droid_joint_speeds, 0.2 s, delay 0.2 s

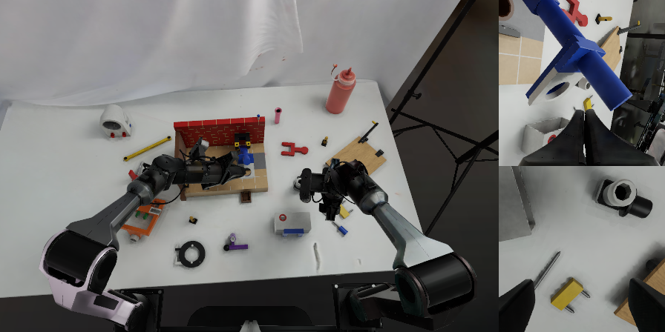R joints 18 87 -53 -6 51 -60, 283 -229 122, 18 -2 -98, 97 -18 18, 73. L joints -22 99 -59 -76 41 15, 333 12 182, 24 -78 -57, 17 -55 82, 0. Camera -7 -10 940, 42 0 -91, -3 -100 -1

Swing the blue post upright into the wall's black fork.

[-0.01, 0.02, 0.16, -0.25, -0.09, -0.47, 0.27, 0.00, 0.00, 0.00, 0.00, 0.00, 0.00, 1.00]
